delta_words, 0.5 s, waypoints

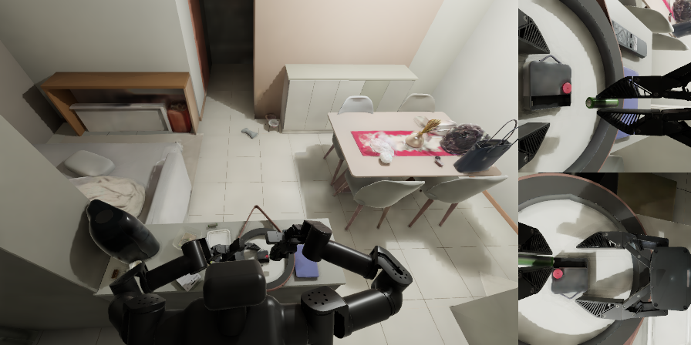R 91 1065 389, -39 92 -6, -15 0 99, 13. L 31 1123 401, 83 55 11, 13 1 -99, 79. Camera 1149, 2 76 65, 100 -2 0

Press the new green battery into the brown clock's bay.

R left 46 down 27 near 5 ccw 4 close 13 L left 2 down 4 near 1 tipleft 1 close 1
